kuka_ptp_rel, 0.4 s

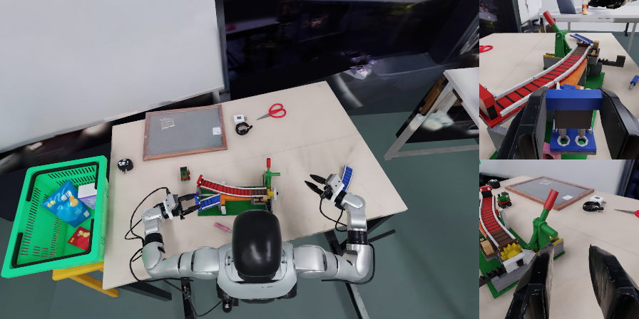R joints -1 -53 -17 -5 48 19 56, 301 -205 176, 65 74 -17, 75 -66 0, 29. L joints -2 64 -11 25 -68 -23 -86, 244 207 132, 35 -94 -1, -94 -35 -1, 37. Camera -153 31 1095, 51 2 -86, -1 -100 -2

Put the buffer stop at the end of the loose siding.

R: GRIP(30.4)
L: PTP_REL {A1 -1.50, A2 -1.69, A3 -1.21, A4 2.99, A5 0.84, A6 -1.02, A7 -1.13}
L: GRIP(0.0)
